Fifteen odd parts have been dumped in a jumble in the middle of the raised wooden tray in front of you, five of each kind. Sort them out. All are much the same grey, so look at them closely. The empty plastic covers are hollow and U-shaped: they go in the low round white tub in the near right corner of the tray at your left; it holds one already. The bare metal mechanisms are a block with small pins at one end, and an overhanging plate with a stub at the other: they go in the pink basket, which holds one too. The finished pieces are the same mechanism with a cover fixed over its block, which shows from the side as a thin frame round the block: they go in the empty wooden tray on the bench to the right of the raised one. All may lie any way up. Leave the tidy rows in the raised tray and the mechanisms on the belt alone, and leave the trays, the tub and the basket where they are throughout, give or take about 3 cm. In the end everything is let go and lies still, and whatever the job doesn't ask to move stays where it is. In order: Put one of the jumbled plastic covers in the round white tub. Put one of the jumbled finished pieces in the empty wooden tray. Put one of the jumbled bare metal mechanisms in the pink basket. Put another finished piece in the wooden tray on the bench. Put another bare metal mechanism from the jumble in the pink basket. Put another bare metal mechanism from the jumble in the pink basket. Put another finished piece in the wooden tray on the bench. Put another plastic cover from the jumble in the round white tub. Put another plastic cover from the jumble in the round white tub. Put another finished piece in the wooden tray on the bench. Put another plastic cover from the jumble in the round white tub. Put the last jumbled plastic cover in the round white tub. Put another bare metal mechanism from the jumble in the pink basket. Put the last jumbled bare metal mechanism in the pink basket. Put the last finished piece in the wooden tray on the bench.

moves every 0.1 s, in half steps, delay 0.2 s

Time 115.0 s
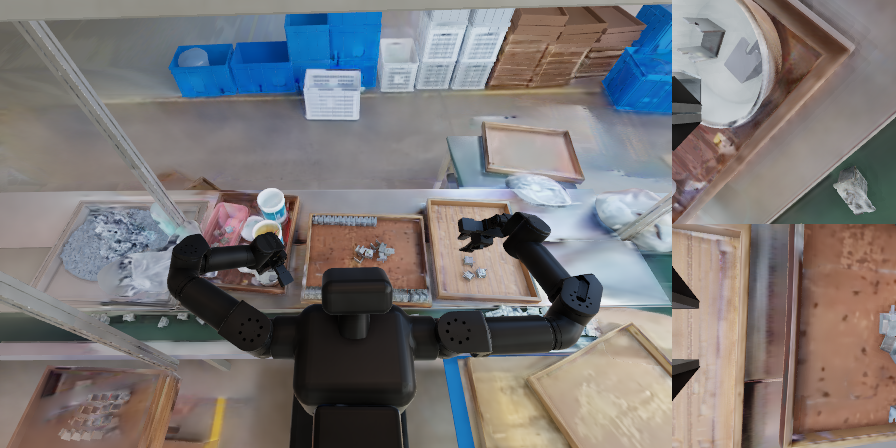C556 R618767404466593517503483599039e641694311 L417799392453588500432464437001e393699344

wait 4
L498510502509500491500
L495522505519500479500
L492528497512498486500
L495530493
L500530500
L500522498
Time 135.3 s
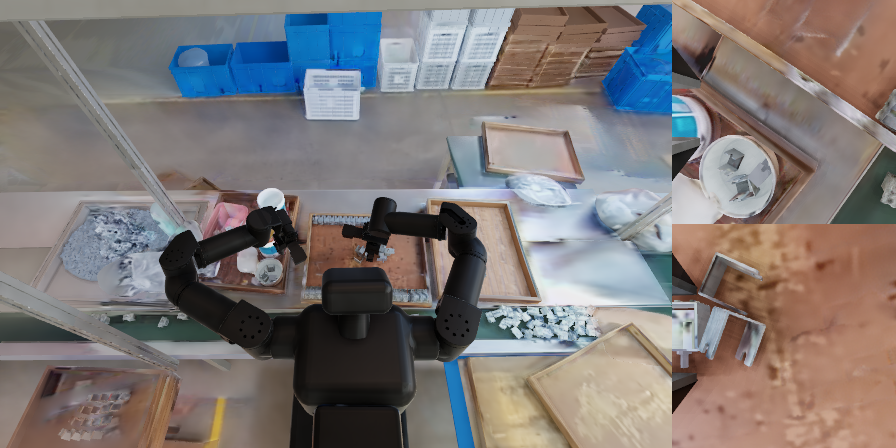C556 R533795410496600509524492597052e591700370 L449773405489599512415497447038e392698343

R500500500500500500490
R500494500500500500490
R500486500500500500490
R500474500
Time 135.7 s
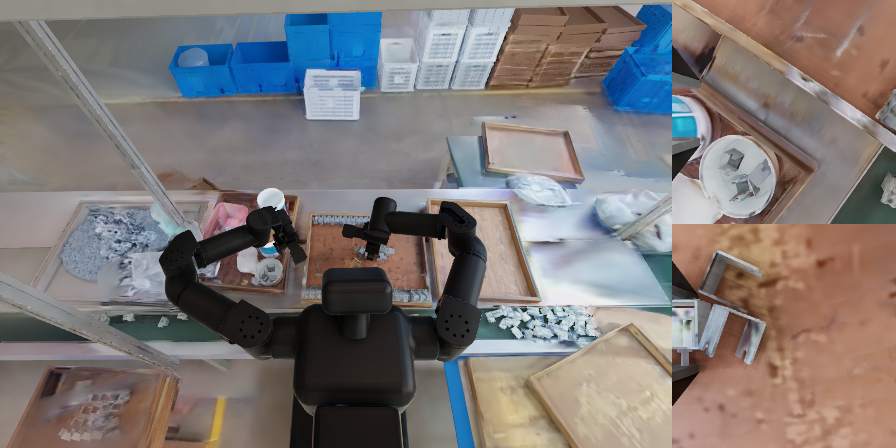C556 R533795410496600508524493597047e591699370 L449773405489599512415497447038e392698343

R500468502
R500466502
R500464500
R498476502e500474500
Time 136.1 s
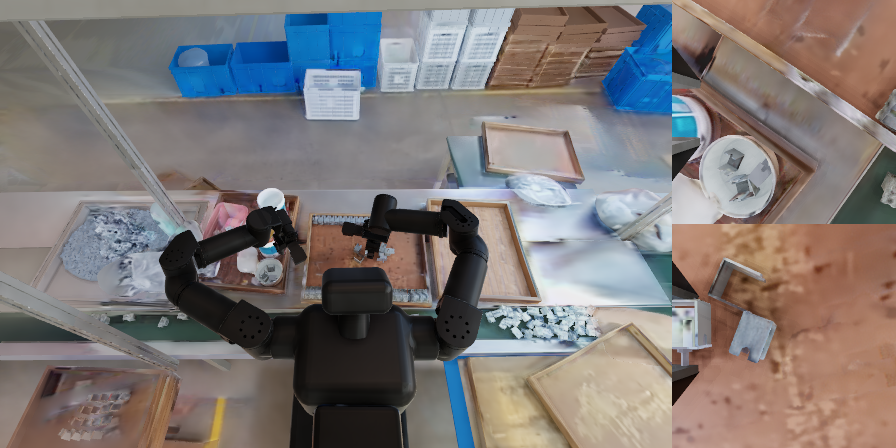C556 R533789410497600508524493597047e591696370 L449773405489599512415497447038e392698343

R498490502e498482500
R502498502
hold
hold
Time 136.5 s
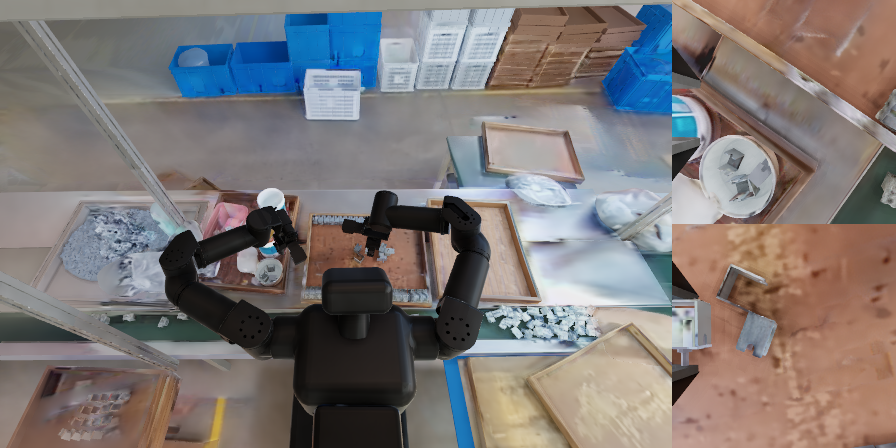C556 R533787410496600509524493597047e592693370 L449773405489599512415497447038e392698343

R500486500
R500472500
R540450510502504498490
R581436519501510496490
R603430526503514493490
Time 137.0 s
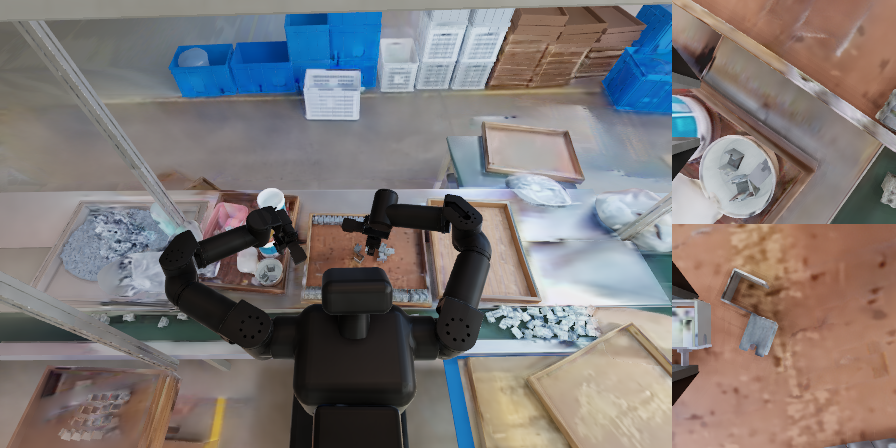C556 R536781410497600508524493597047e594689368 L449773405489599512415497447038e392698343

R600432522503514493490e551436464
R598432520503514495490e547436463
R600430522503514495490
R600430524505514493490
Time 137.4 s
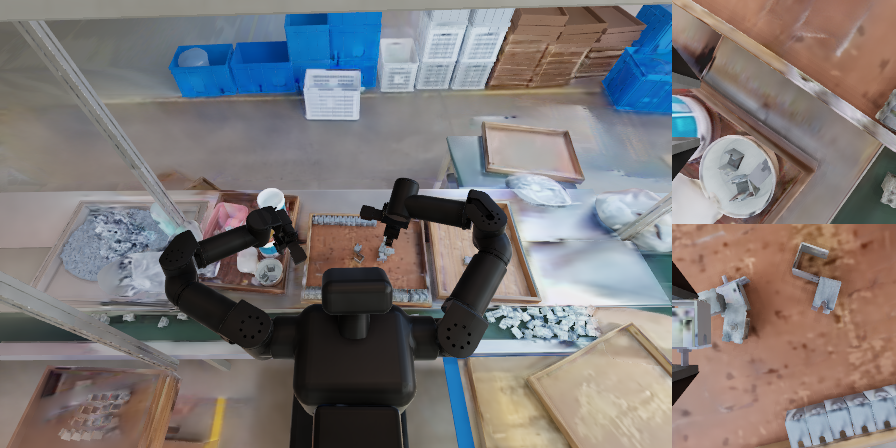C556 R556768414501600509533491594047e604679362 L449773405489599512415497447038e392698343

R600432522503514493490
R600432520503512493490
R600432520503514493490
R598432520503514495490
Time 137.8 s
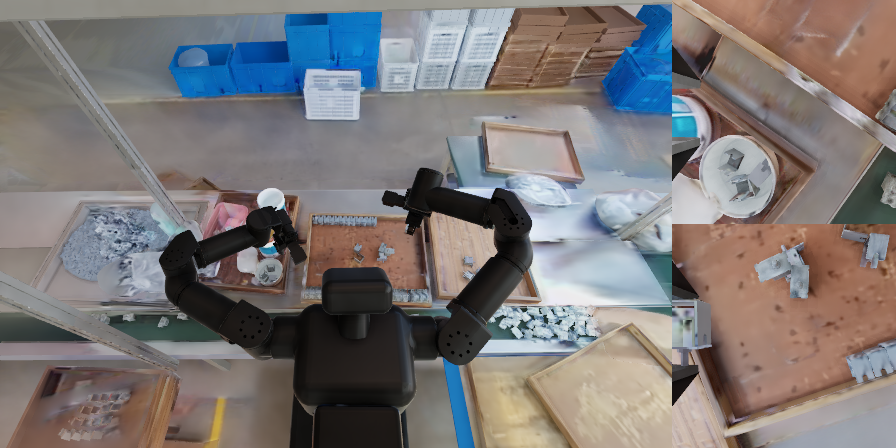C556 R576754418507599510541488590047e612670354 L449773405489599512415497447038e392698343

R600430522503514495490e517456461
R561458514503510495490e507470477
R523484507
hold
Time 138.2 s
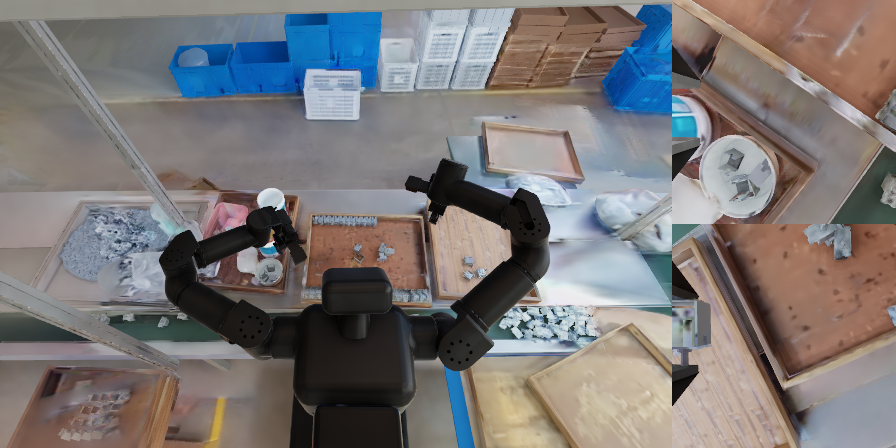C556 R594742422511599511549485586047e615663348 L449773405489599512415497447038e392698343

hold
hold
R505510505e500504502
R517536522502500502490e501520510
R536574541504500501490e503544520
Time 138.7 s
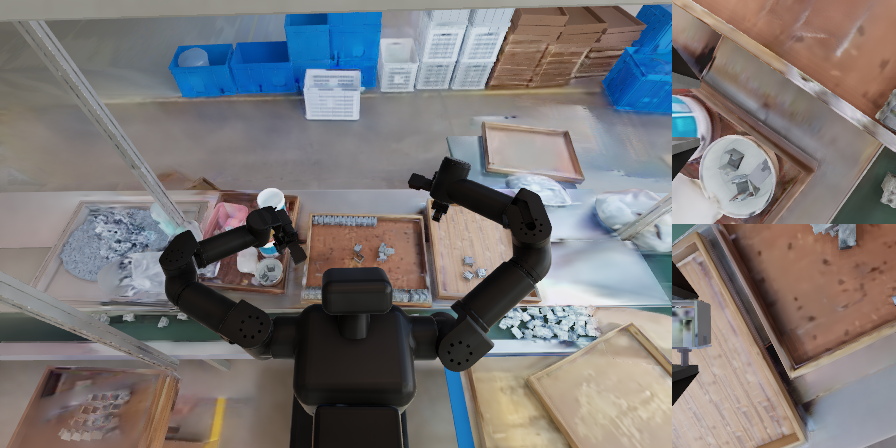C556 R594743422511599511549485586047e615664348 L449773405489599512415497447038e392698343

R558612550504504501490e506566527
R580644547504506499490e506582527
R598664534506504497490e507592523
R611672514505504493490e508596515
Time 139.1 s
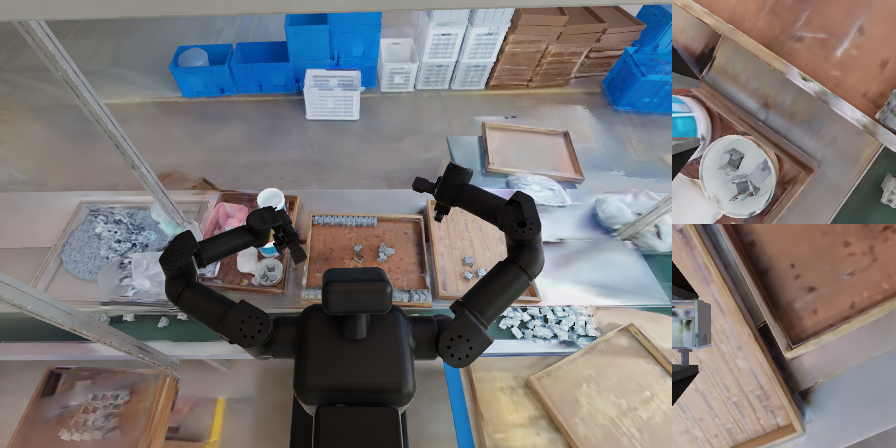C556 R604762433510598517549480585047e616674352 L449773405489599512415497447038e392698343

R620668495503504490490e505598507
R616654477502502488490e504592501
R604632465500500488490e505578495
R584600464499500490490e503560493
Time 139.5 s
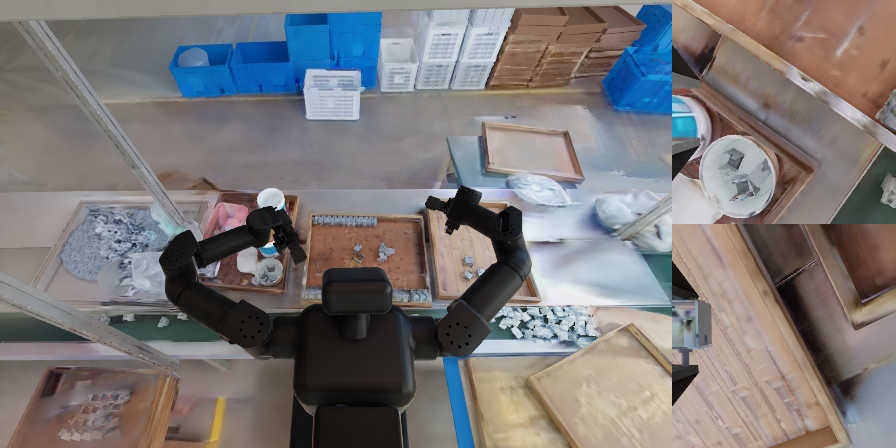C556 R626794436517596522548473583047e617691354 L449773405489599512415497447038e392698343

R553560474499500492490e503538493
R522526487e501516496
R504506497
hold
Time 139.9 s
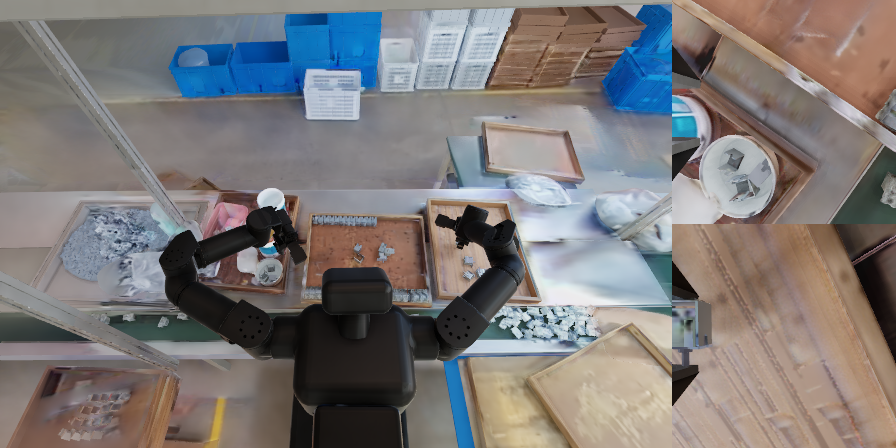C556 R637808431522595521546471584047e618701354 L449773405489599512415497447038e392698343

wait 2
R504510499
R504518499
R500524498
R498524500
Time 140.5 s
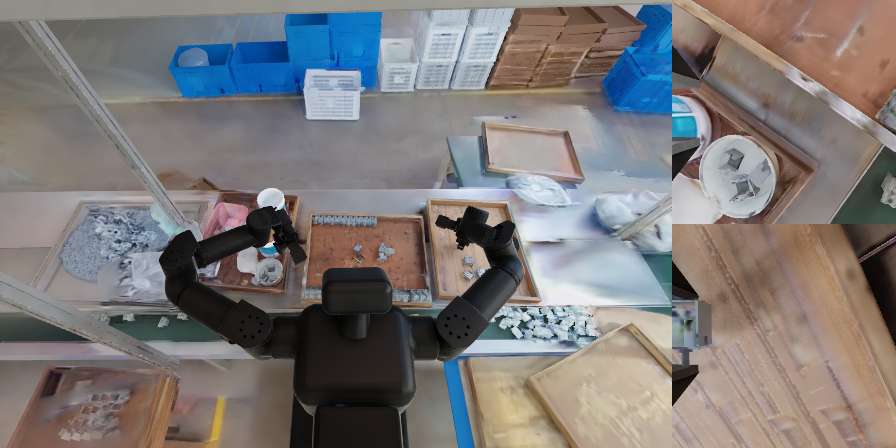C556 R638809430522595522546470584047e617702354 L449773405489599512415497447038e392698343

R498516500500500500514
R498508500500500500510
R498502500500500502507
hold
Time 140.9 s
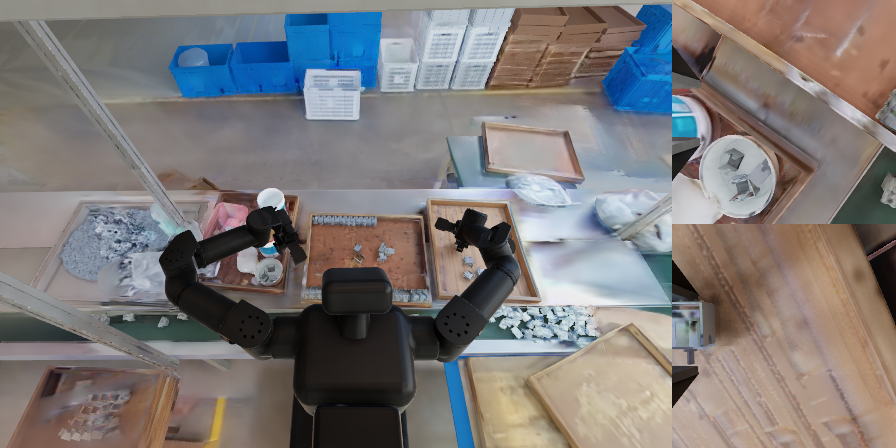C556 R638812431522595522546470584056e616704354 L449773405489599512415497447038e392698343

R495472495
R490444489
R494434499
R498444502
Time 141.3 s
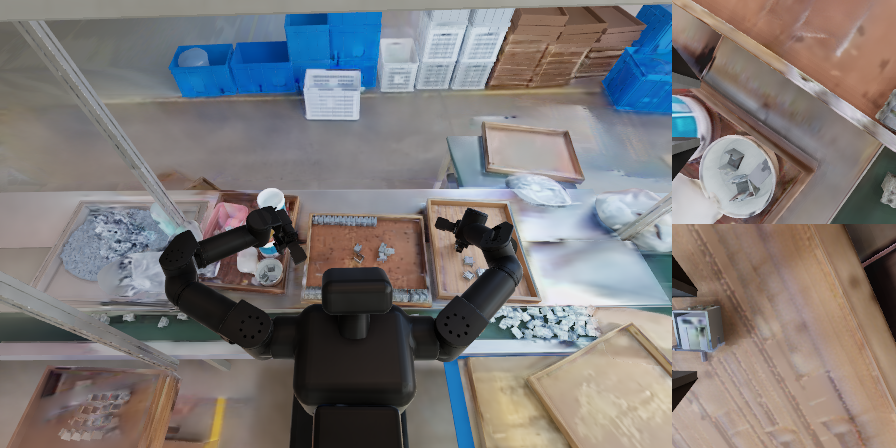C556 R637807429522595521547471584056e618701353 L449773405489599512415497447038e392698343

R470436486491492509482
R437422469481484521482
R423412471479482525488
R425412470479482523500
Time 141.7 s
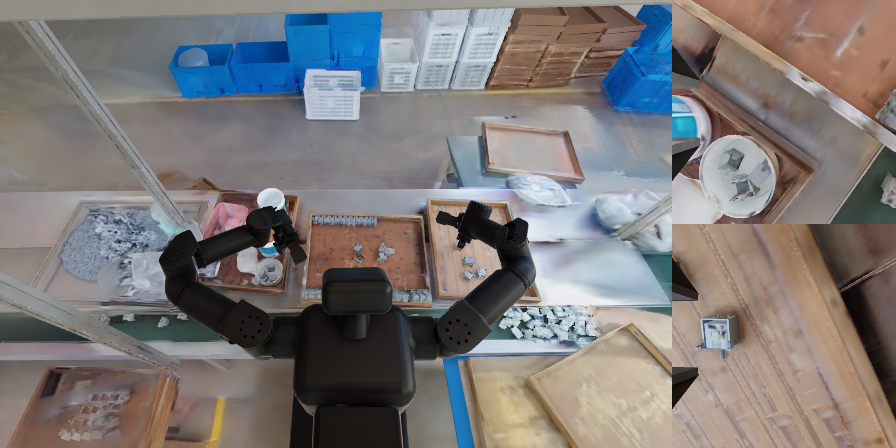C556 R630795425513598514544481588042e622692349 L449773405489599512415497447038e392698343

R425414470481480523500
R427414470481482525500
R427414468479482525500
R425416468479482525500
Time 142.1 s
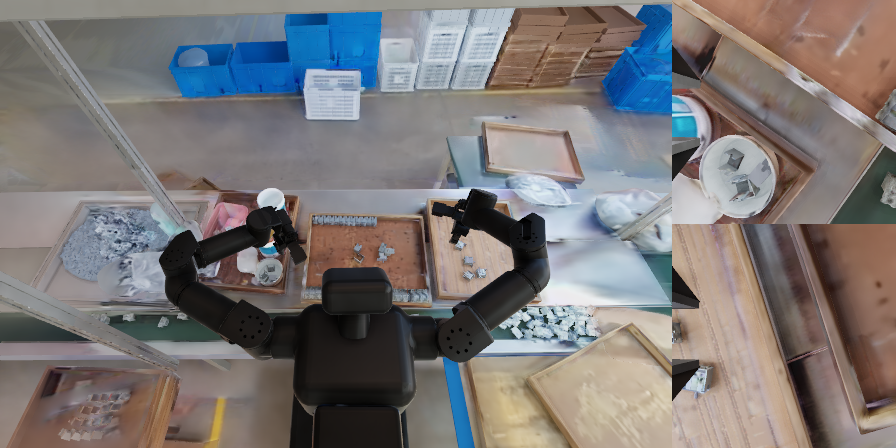C556 R614777418493600498533504594039e625682345 L449773405489599512415497447038e392698343

R457450484490490514500
R488484500
hold
hold
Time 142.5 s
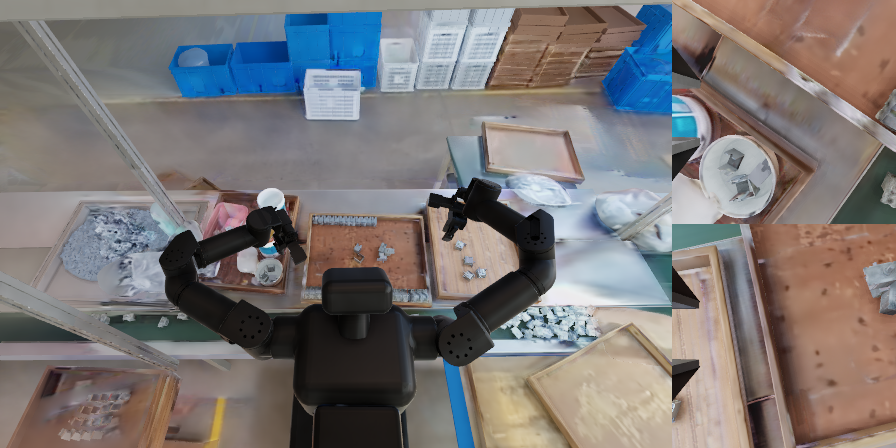C556 R605767414483598488525516596039e625678343 L449773405489599512415497447038e392698343

hold
L513502506500498498500e507502509
L548508525499492492500e527510534
L598514547500484484500e554522563
L643522556497478478500e582534581
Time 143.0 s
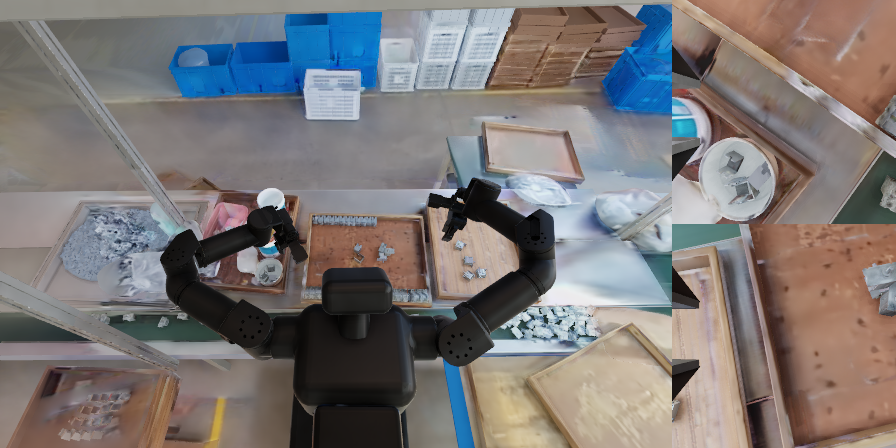C556 R604767414483598488524516596039e625678343 L453773407492599511417499444038e397700348

L677528549494474473500e605544586
L695530535490470471500e618554576
L692530513486470472500e624558561
L675528495484472474500e615554542
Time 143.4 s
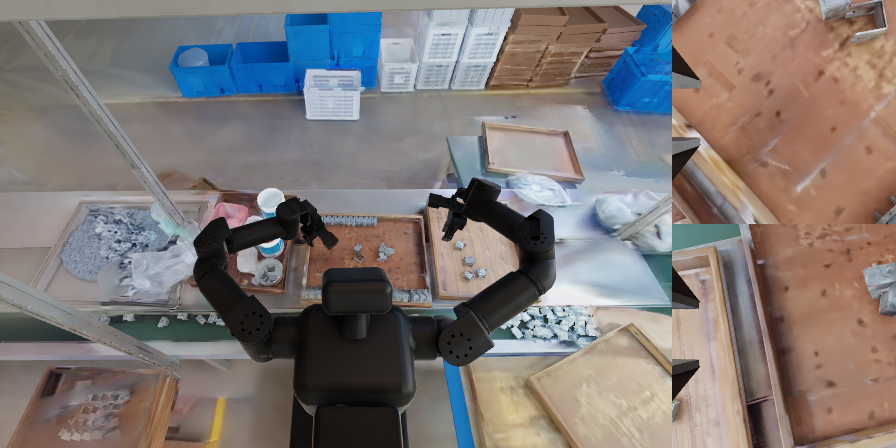C556 R604767414483598488524516596039e625678343 L487778418508599508431511429038e414707362

L637522484483476482500e594542525
L585514484488486490500e560528512
L533506493495496495500e523512503
L506504499
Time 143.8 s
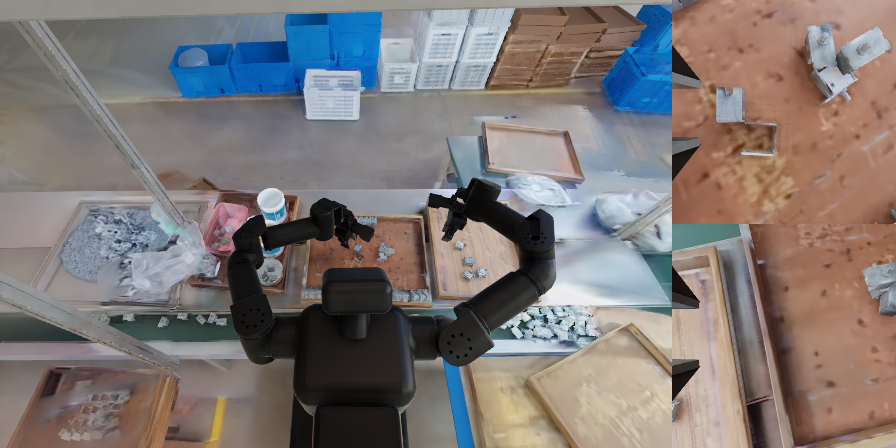C556 R604767414483598488524516596039e625678343 L516782416521598500445512417038e433715369

hold
hold
hold
L502512500505500507506
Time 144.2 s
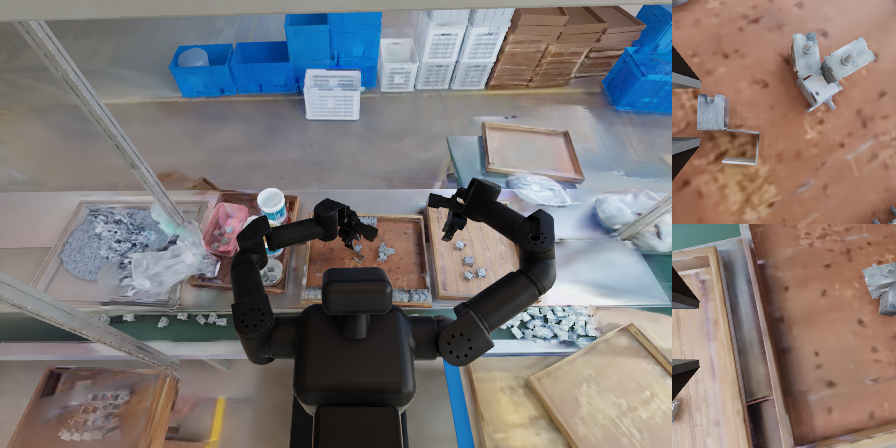C556 R604767414483598488524516596039e625678343 L516782416521598500445512417038e435716369

L504524501510502513506
L506518497505502509500
L502516500
L501522504
L502530502
